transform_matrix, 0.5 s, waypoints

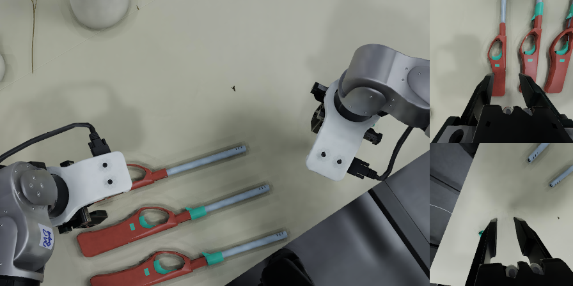R 238 -243 45, -2 16 -99, 84 54 7, 25. L 328 56 43, -6 -33 -94, -97 24 -2, 42. Camera 157 -11 827, 19 -12 -97, -54 -84 0
right matrix: -0.543 0.839 -0.021 0.238 0.827 0.539 0.160 -0.243 0.146 0.070 -0.987 0.045; gripper: 0.025
left matrix: -0.235 -0.970 -0.064 0.328 -0.912 0.243 -0.330 0.056 0.336 -0.019 -0.942 0.043; gripper: 0.042

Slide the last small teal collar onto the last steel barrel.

right matrix: -0.719 0.694 -0.041 0.232 0.692 0.720 0.042 -0.320 0.059 0.002 -0.998 0.031; gripper: 0.026
left matrix: -0.248 -0.967 -0.057 0.347 -0.935 0.254 -0.248 0.057 0.254 -0.009 -0.967 0.038; gripper: 0.044
